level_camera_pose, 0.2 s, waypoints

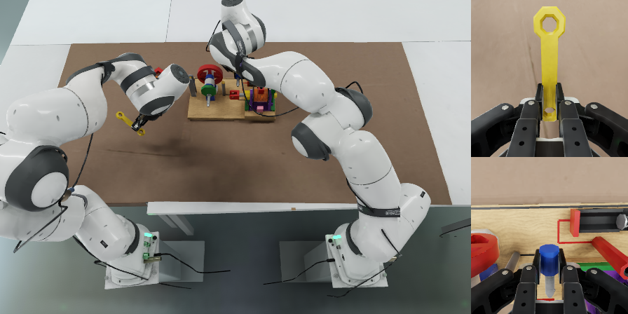R -8 945 810, 3 100 2, 100 -3 -5, 22. L -390 935 561, -62 78 -5, 32 31 90, 16. Camera 1049, -2 91 42, 100 2 0
R498736452503600502600497495022 L402734390438578495532531590016

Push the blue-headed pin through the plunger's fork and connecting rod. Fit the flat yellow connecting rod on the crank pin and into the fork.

R493738448500600500600500497000 L411731388428569510547538580000
